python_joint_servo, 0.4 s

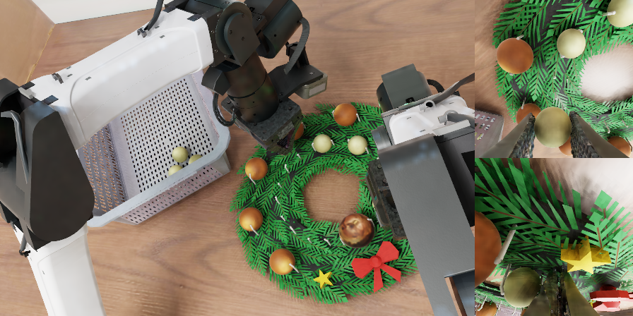R joints 22 104 54 -35 -23 89, 264 -79 31, -5 38 -92, -92 -37 -10, 0. L joints -25 122 99 -70 0 12, 357 78 93, -5 3 -100, -62 -78 1, 27. Camera -2 -201 699, 43 44 -79, 21 -90 -39
right.servo_j([0.384, 1.809, 0.946, -0.603, -0.395, 1.558])
right.gripper.move(0.000)
left.servo_j([-0.434, 2.122, 1.726, -1.222, 0.005, 0.209])
left.gripper.move(0.027)

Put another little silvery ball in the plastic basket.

right.servo_j([0.385, 1.830, 0.923, -0.595, -0.358, 1.555])
left.servo_j([-0.287, 1.994, 1.750, -1.337, 0.021, 0.541])
left.gripper.move(0.022)
